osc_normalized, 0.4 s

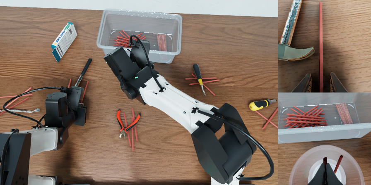R 421 11 149, 75 -10 -66, -13 -99 -1, 2. L 312 230 14, 67 -11 -74, -16 -99 0, 21. Camera 1 -2 858, 40 1 -91, 4 -100 0

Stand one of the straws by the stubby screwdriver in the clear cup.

[0.002, -0.001, 0.005, 0.000, 0.000, 0.000, 1.00, 0.001, -0.003, 0.001, -0.009, -0.004, -0.013, 0.56]
